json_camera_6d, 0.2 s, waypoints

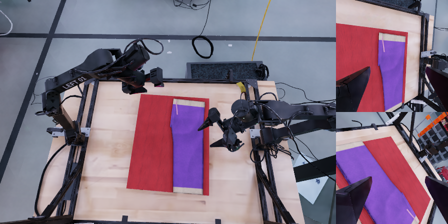R 146 95 768, -77 44 46, -59 -76 -26, 78. L -56 -96 797, 56 22 80, 83 -19 -53, 79. Camera 1020, -1 -40 -92
{"right": {"position": [0.146, 0.095, 0.768], "rotation": [-0.231, 0.473, -0.850, -0.593, -0.761, -0.263], "gripper": 0.078}, "left": {"position": [-0.056, -0.096, 0.797], "rotation": [-0.039, -0.958, 0.285, 0.827, -0.191, -0.529], "gripper": 0.079}}

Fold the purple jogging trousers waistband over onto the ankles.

{"right": {"position": [0.145, 0.061, 0.758], "rotation": [-0.276, 0.434, -0.857, -0.574, -0.790, -0.215], "gripper": 0.080}, "left": {"position": [-0.085, -0.102, 0.774], "rotation": [-0.038, -0.957, 0.289, 0.820, -0.195, -0.538], "gripper": 0.080}}
